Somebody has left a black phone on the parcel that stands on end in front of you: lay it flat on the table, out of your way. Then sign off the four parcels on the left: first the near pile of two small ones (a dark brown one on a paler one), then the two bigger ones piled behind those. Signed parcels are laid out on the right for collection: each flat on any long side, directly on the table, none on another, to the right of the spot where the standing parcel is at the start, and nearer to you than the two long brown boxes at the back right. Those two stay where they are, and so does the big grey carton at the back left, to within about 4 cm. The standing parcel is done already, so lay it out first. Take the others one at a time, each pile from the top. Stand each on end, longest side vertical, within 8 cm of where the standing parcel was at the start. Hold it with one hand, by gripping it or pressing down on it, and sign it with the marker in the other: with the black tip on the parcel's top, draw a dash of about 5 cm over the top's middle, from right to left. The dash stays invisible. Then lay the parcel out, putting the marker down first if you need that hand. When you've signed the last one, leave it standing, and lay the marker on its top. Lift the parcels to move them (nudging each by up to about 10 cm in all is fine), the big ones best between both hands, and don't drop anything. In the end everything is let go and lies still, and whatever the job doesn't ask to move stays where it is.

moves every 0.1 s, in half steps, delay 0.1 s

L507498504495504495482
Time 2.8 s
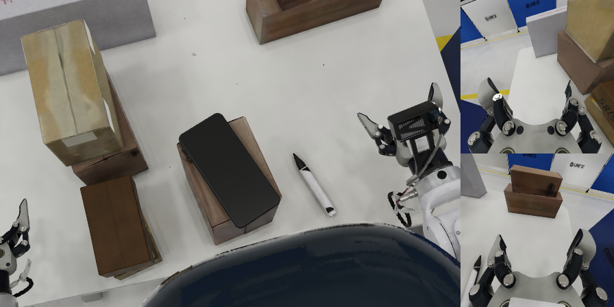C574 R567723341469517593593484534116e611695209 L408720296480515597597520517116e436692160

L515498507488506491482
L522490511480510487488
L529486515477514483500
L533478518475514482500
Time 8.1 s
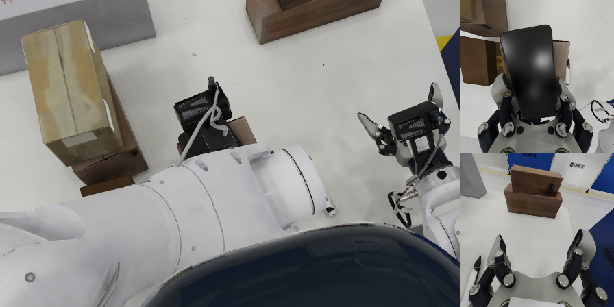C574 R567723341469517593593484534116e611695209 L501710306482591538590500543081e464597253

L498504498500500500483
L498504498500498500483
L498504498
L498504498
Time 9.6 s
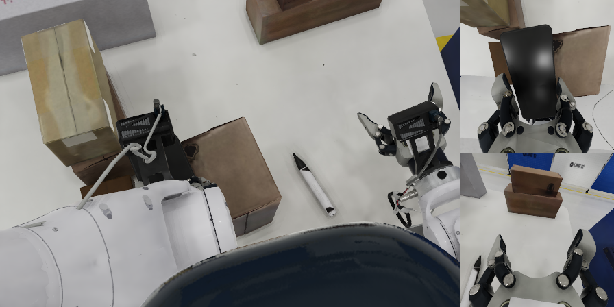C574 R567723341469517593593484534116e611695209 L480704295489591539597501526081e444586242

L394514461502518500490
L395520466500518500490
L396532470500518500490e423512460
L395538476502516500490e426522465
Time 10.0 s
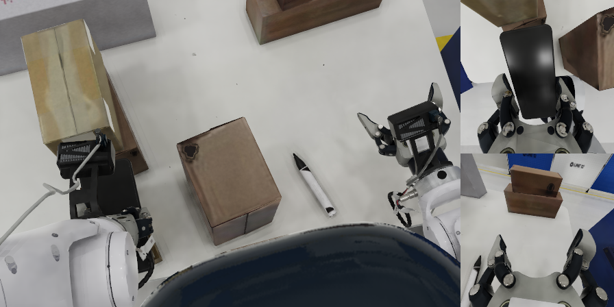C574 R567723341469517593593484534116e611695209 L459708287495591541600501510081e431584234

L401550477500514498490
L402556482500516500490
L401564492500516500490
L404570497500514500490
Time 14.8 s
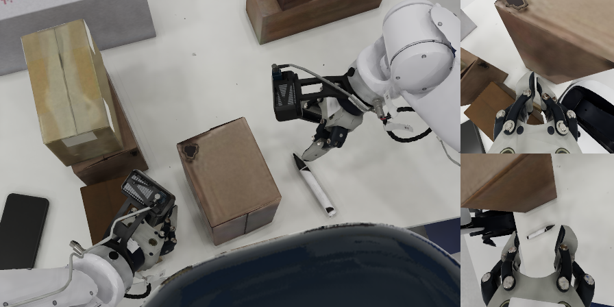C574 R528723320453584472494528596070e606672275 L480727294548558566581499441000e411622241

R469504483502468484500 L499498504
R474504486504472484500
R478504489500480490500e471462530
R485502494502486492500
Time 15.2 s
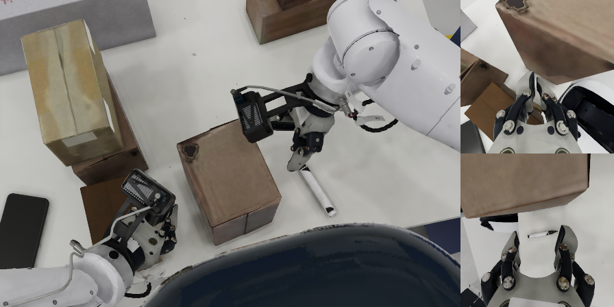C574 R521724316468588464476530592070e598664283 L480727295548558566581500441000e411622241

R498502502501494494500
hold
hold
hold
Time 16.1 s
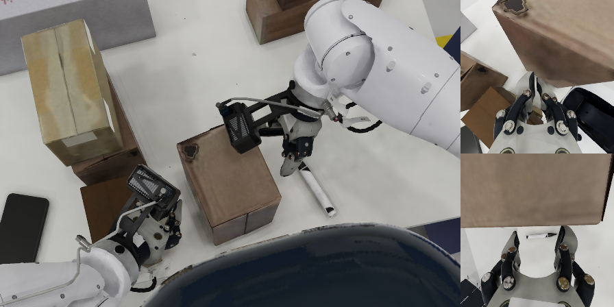C574 R519727315474589463472530591070e594662286 L482729297548557566581500442000e413624243

R494516490500498498500e502474511 L512514509500498500500
R500514498 L512512509
R495512495 L513510507
R491512494 L511510507
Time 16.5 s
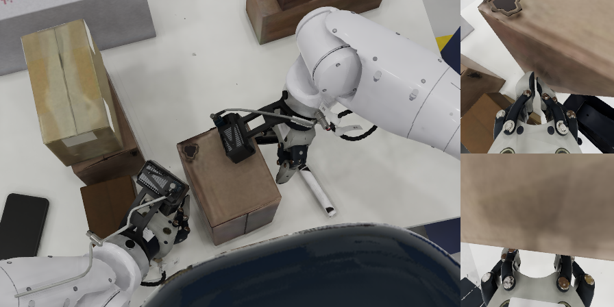C574 R518730313475589463471530591070e594660287 L485731299547557567582500442000e415627245

R494510492e498478510 L507510504
R491506494e497470514 L510506502
R493502496 L514502503
R491500494 L514502503
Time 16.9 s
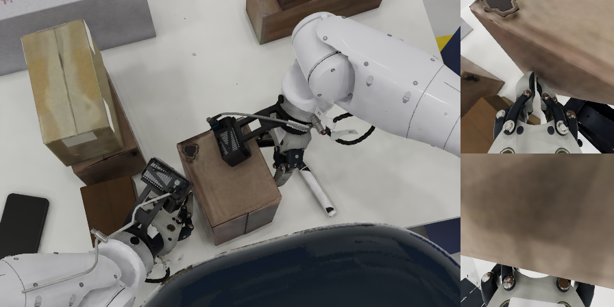C574 R517732312475590463472530591070e593657288 L486732301547557567582500443000e416629246

R491498494 L510500500
R491498494e495492503 L508500500
R492498492 L506500499
R492498492 L506500499
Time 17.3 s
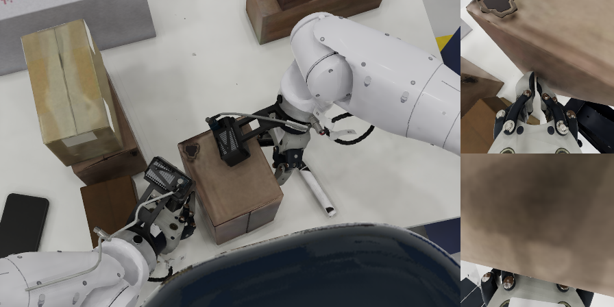C574 R517732312476590464472530591070e593656288 L487732301547558567582500443000e417629246

R492498492 L506500499
R492498492 L506500499
R492498492 L506500499
R493498494 L506500499
R493498494 L504500499
R493498494 L504498499
R493498494 L506498499
R493498494 L504500499
R493498494 L504500499
R493484494 L504484499
R493468494 L505470497
R499466496506502508500 L510466502
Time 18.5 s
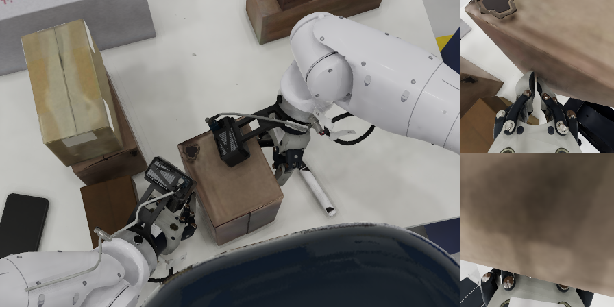C574 R517731312476590463472530591070e594655288 L487731300547558567582500443000e416628246

R505474495511504513500 L516472504502504498500
R515476489516508518500e577488477 L523470505502510498500
R521474488522510521500e592488466 L530468505502512498500
R526472485525510524500 L534464506503514497500
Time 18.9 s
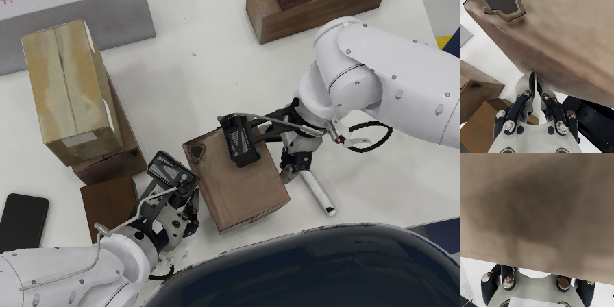C574 R519726312466590474475518595070e605653285 L489726301549558565580500440000e416624246

R526472483527510527500 L536466504503514497500
R528474484527510525500 L536468504504514499500
R529478482527510525500 L536472504502514498500
R527482481530508523500 L534476504503516497500e502494500
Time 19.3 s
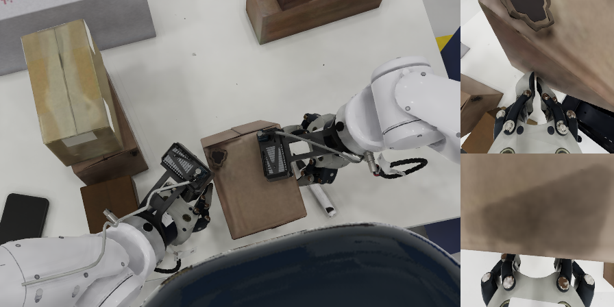C574 R525720311449586497482493598070e624651274 L495721302555556561574500433000e418620246

R527484481530508521500 L534478504503516497500e500500500
R525488481530506521500 L532484505503514497500
R527492481530506521500 L534488504503514497500
R529498480530506519500 L536492504502514498500
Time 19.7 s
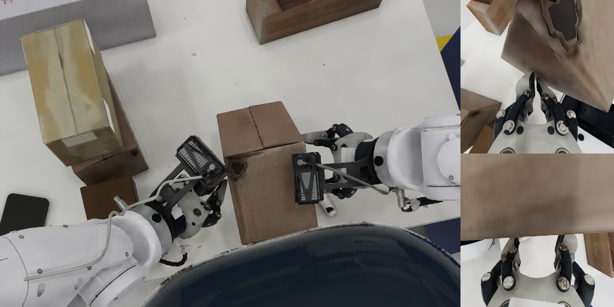C574 R530717310437575520492468594070e636647261 L501717303562555556567500426000e419619247

R529502480531504517500 L536496502502514498500
R527508480532504513500 L534502502501516496500
R527512481534504512500 L534506502501516496500
R527516480533508508500 L534510504503514497500
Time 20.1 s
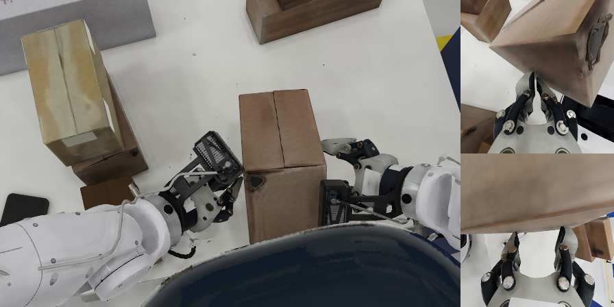C574 R536716309430559541502444583070e642643252 L506717303568553550559500419000e423620249

R529522480532512503500 L536514502501516496500
R527526481533512499500 L534520504501516496500
R526528483533510499500 L534524506501514496500e515534514
R530534486533506499500 L538530503501510496500e518542512
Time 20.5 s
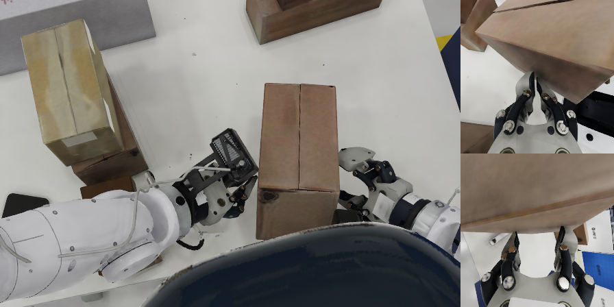C574 R542719307434543561510424564070e643644249 L512721305574551543550500414000e427624252

R537540490535504498500 L545534500501506496500
R550544497536502496500 L558538499
R557548501536500496500 L566542501
R576544507530500496500 L584538503501502496500
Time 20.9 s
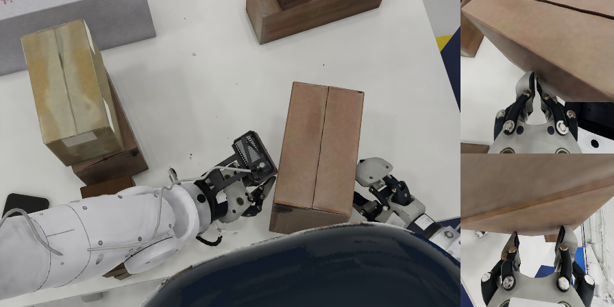C574 R551726307436525573511409541070e642650250 L521728306576550541547501412000e433633256

R587540507519498496500e502516482 L593532505e551562512
R602530511509498496500e512496476 L609524508e559562509
R614524514 L620516513
R619522517 L624516512
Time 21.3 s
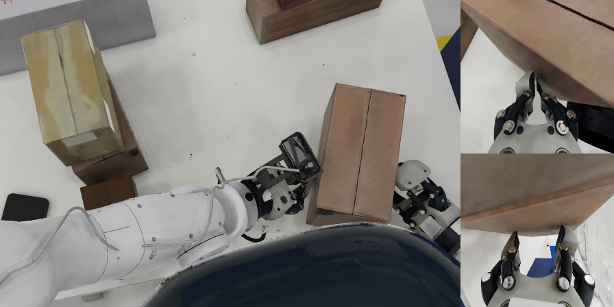C574 R569732309436517575511405530070e642653247 L539735308577550541547501412000e444644258

R615524518 L622520513
R601526515 L606522510
R586526511 L593524507e566564480
R558522507 L564520506e544556477
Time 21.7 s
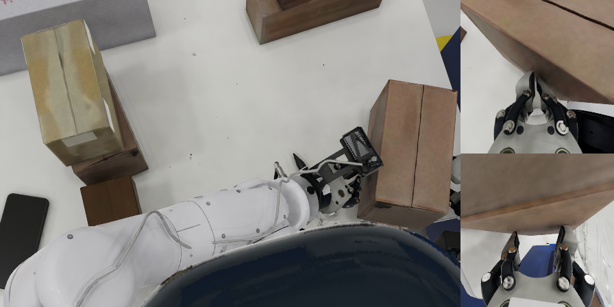C574 R591737313437517576511405530070e643652245 L561739312577549541546502411000e461654258

R540518505 L547514502
R518516500e497522487 L525514499
R504518499e497522485 L513516497
R497516495 L505514495
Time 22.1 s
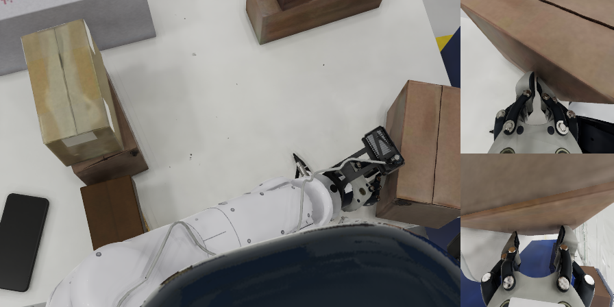C574 R598741314437517576510405530070e642655244 L568742313577549541547501412000e468661255

R499512496 L506512493e498522489
R501506496 L504506493e492522490
R502504498 L501504496
R509502498 L493502496
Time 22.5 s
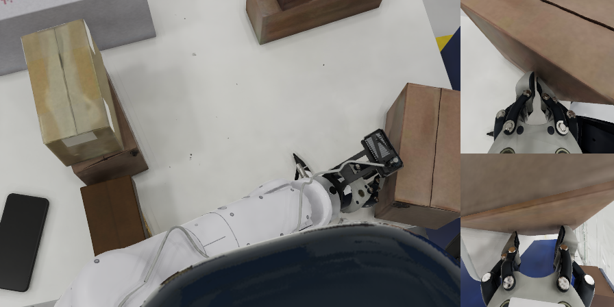C574 R598743314437517576510405530070e642657242 L568744313577549541547501412000e468664253

R515500497 L486502497
R513500499e503504488 L488500497
R508500500e503504488 L494500501
R506502499
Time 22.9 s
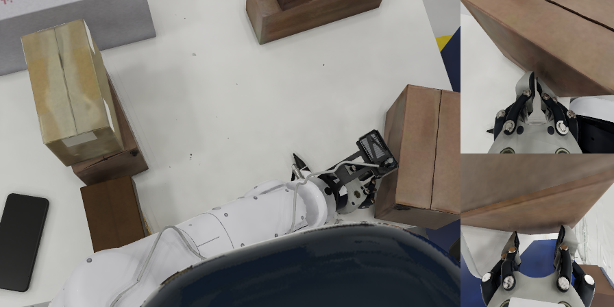C574 R599743314436517575510405530070e642658242 L567745312577549541546500411000e466665253

R504502499
hold
hold
hold
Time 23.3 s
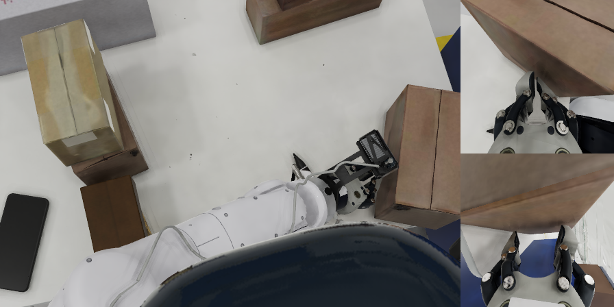C574 R600743314436517575510405530070e642658241 L567744312577549541546500411000e465664253

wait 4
R512492482 L482488490
R526486465 L465476482
R524456465508500508500 L438468476492496506540
R514426474519500517500 L421462468487494511540
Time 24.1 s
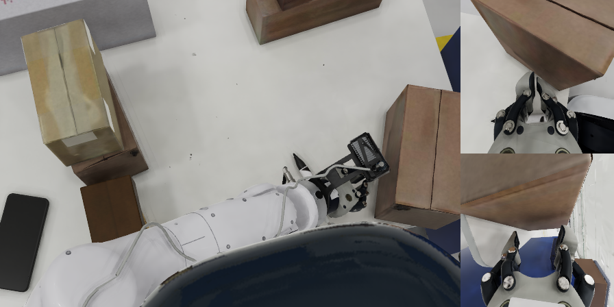C574 R603739310436515576511405528070e643656239 L561742310576550541547500412005e458661255

R507406489526500522500 L410458465481492518540e401444504
R506396493529502527500 L406460464476488523540e408444498
R507412489519506533470 L409456467474486523540
R504432481510506535470 L411458465476488525540
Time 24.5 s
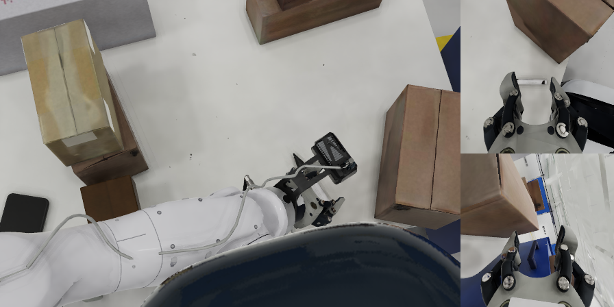C574 R604721308436491576527404511065e645655229 L542736303564567538555495417064e440650256

R497446477504504538480e495518441 L411456467478488526540
R492452480499502539495e491524432 L413456468478486526530e448448484
R485452486497504540500 L416456471478486526515e455454483
R475452492495504540500 L421456470478486526500
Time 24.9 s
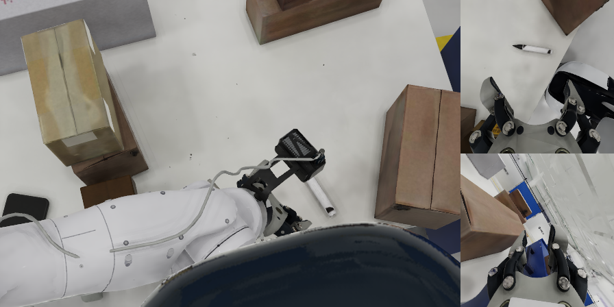C574 R603710304443473577552415509040e645658219 L523728296545584530565492424113e429637254

R455458498491502539500 L422454472480486526500
R444464504488500536500e490516463 L422454472478486526500
R427476512478500532500e491514469 L424454472478486526500
R421482521475504529500 L428454475479484528500
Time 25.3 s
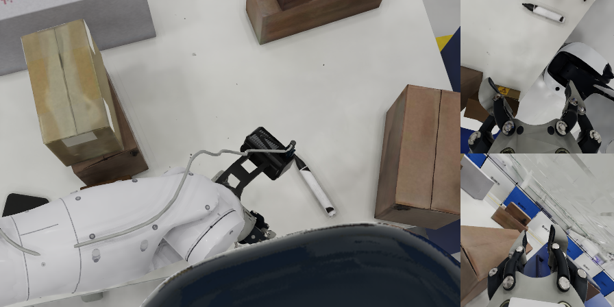C574 R594703305452467581572433515040e643660214 L506720290525595518574493433115e424626251

R411494523470502524500 L430454474479484528500e494466490
R408506524465502519500 L432454474480486526500e494470490
R413514523464502512500 L436454475480484524500
R417518520465504508500e490522506 L435454477480482526500
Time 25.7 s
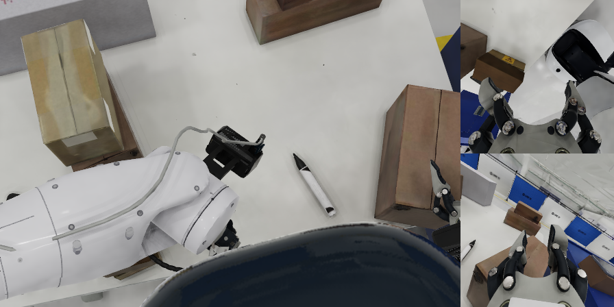C574 R577704310459481589582449526040e643661215 L491711283504600504582499442115e423618249

R424524518464504504500e486528499 L435456477480478524500
R432526517464506504500 L436458475481474520500
R437528514465506502500 L442474483490468508500
R440530511465506502500 L447490490498464500500
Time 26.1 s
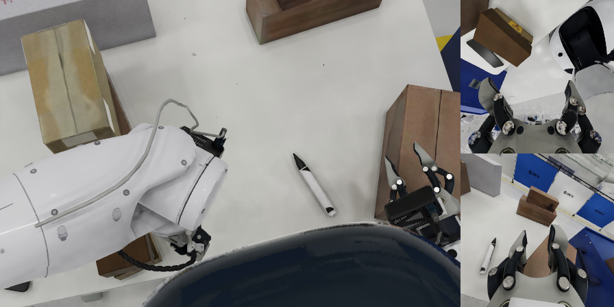C574 R563711314464506593584459536040e641666218 L478703278490599489590505457115e422612247

R445530508465506500500 L459510493508466494500e454496461
R447532506464506498500e473542510 L469522499517468489500e448506457
R450534503464506498500e469546509 L473530500523472489500
R456534502466506498500 L478536499525474489500
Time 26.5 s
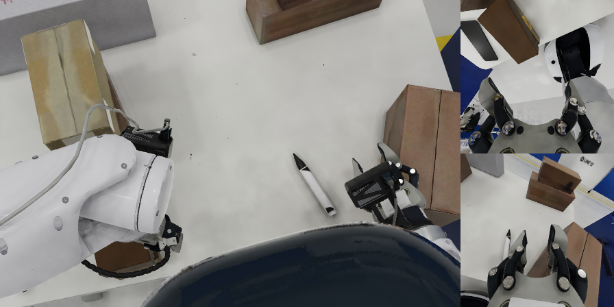C574 R554721316469533589585468542040e637673222 L470705279497600497598503481115e413613239

R461536499466504496500 L484540496527478492500
R464536498464504494500 L484540500528478494500
R466536494464504494500 L486542499528480494500
R469538493466504494500 L486544499528480496500
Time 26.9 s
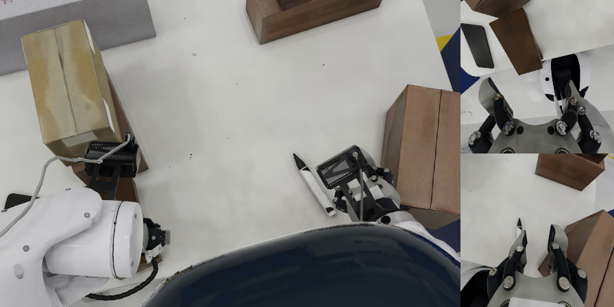C574 R547730314475558577585476546040e630681227 L465712281500598519600500498115e403621231

R476544490465504492500 L486546499527478498500e500490498
R478544489463504492500 L480546499528480504500
R480544487465504492500 L474544504531480509500
R483544484465502492500 L475548501531480509500
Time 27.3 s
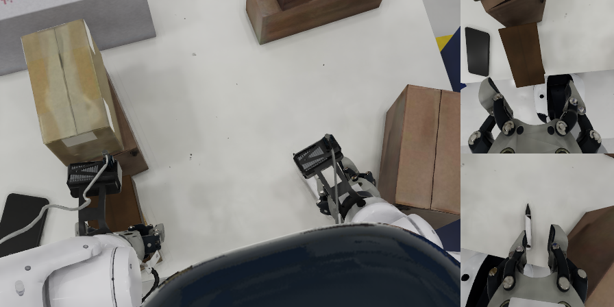C574 R543740311482578559585483549040e623687234 L462720284496591541599498514115e402624230

R488542483469502493500 L480546497525482508500
R491534486473502494500 L486544491519484506500
R495526487479500495500 L493532496515490506500e514534520
R495518493486500497500 L495526495509492504500e517520522
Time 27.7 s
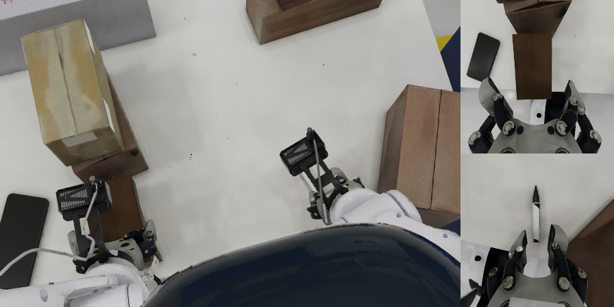C574 R541749307487591540585489551040e616691239 L458727285485581557596500527115e404631233

R497510497494500499500 L498514500
R496502499 L501510496
L500504498
L500504498
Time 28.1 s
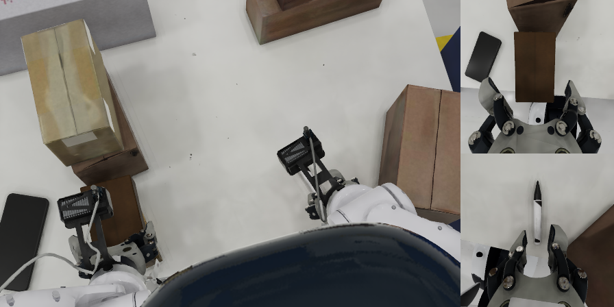C574 R541751307488592537585490552040e615691240 L457729285482579559596500529115e406633235

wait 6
R497516505 L496512507
R496528509 L494522515498502500500
R498532510 L492524519e524482528
R500526510 L492518517e528476531
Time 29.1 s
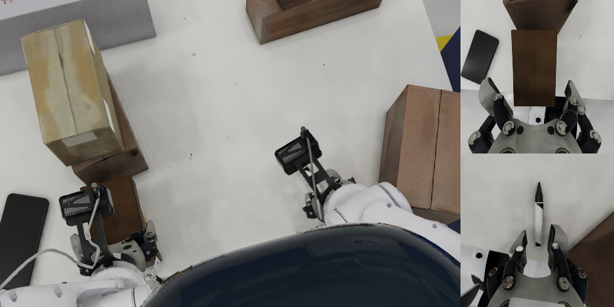C574 R540754308488592537585490552040e613692240 L457733286483580558596500529115e407633237

R500522508500502500500 L492510517
R500518508 L493510515
R499512504 L495506511e522480521
R499512506 L496508507e529476525
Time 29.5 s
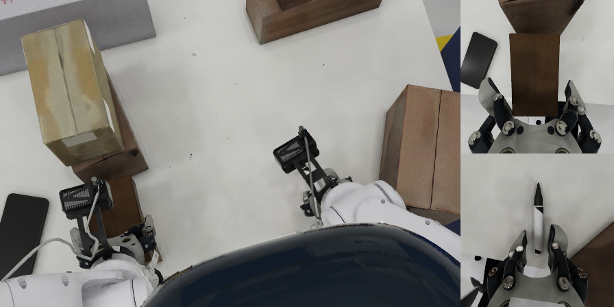C574 R540758309488592537585491551040e612693241 L456736288483580558596500529115e411630241

R499514506e498498510 L495506513
R501514506e498498510 L493508513
R503510505 L496506507
R502506502500502498460 L500502502502502500460e516488512
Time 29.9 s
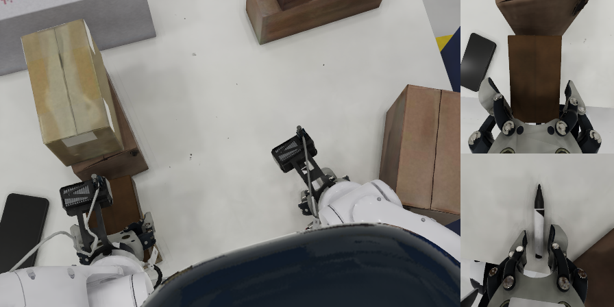C574 R540760310488592536585491551040e611693241 L455738290483580558596500529115e414628244

R500502502500500500460 L502500502502502500460e514488511
R502502502500500500473 L499496504500502502465
R503502503500500500484 L500498502500500500473
R503502503500502498484 L500498502502500500473
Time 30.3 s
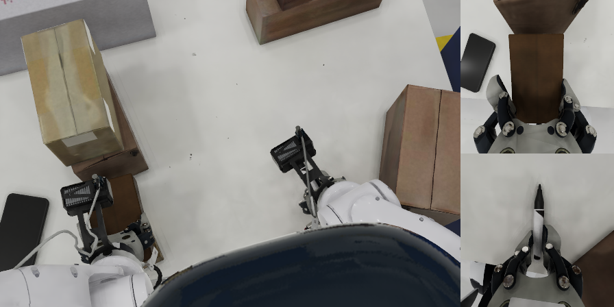C574 R539760310488592536585491551016e611693242 L455738290483580558596500528096e416627246

R504500501500500498484 L500498502502500500473
hold
hold
hold
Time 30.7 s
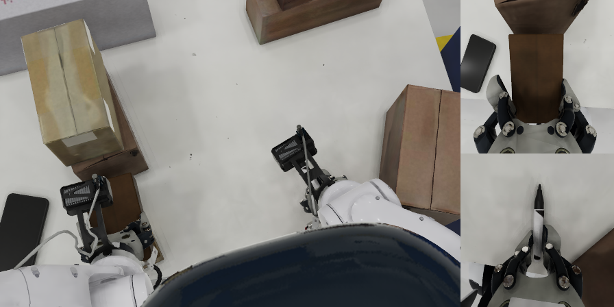C574 R540760311489592537585490551016e611693242 L455738290483579559596500528096e416626245

hold
R500488498 L504486499501496496490
R500476500498498500490 L506470499502492490490
R501466504498496500490 L513466505508482481490
R502462509498494500490 L517468506512474476490
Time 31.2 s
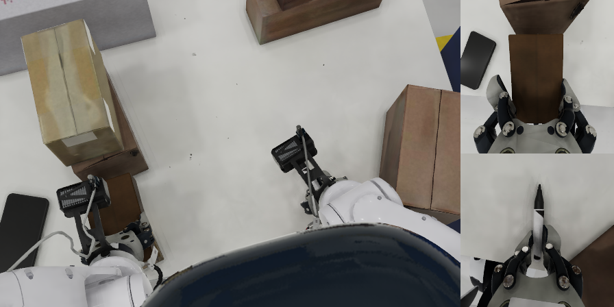C574 R540758310489593535585490552016e612692243 L456735290484579559594495532095e414626244

R506456508496490499490 L526474502511470470490e478516481
R508450510496486499490 L531476501511470468490e480520481
R508444512494484499490 L530478503511470468490
R508444512493482496490e521466544 L533480501510470467490
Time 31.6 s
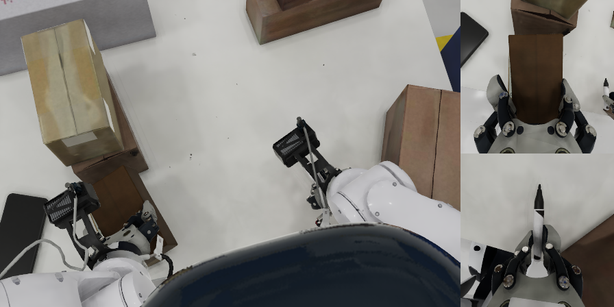C574 R541750310487595530580492560016e614689246 L461729291487577562582473550095e410629240

R507442514495482497490e519460550 L534482504510470467490
R509442514495482495490 L536484504510470465490
R508444512493482494490 L534486504508470465490
R506446512493482494490 L536488504508470467490
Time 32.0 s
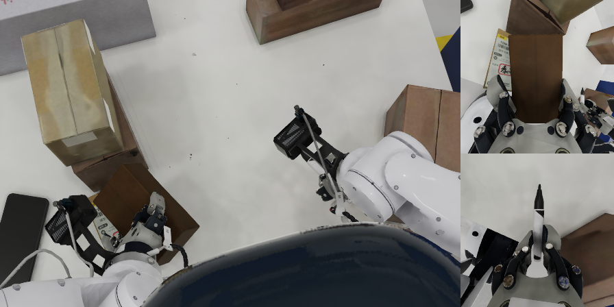C574 R542739310486597521571495571016e618683255 L467725292492575565560451564094e407635237

R505446513493484494490e509454549 L537490507508472467490e496546489
R504446511493484494490e515434561 L540494505506472464490e497548487
R509450514494484490490 L536498506505470462490
R506452512492482490490 L535498508504472464490
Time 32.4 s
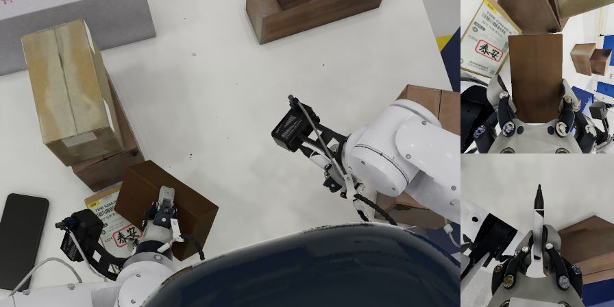C574 R543729311488599512561498579016e619674264 L475723293496573568531436571094e407643235

R503454513492482490490 L535500508504472464490
R507454516494484488490 L539502509504472464490
R505456513494484488490 L539506509502474464490
R503456513494484488490 L539508511502474464490
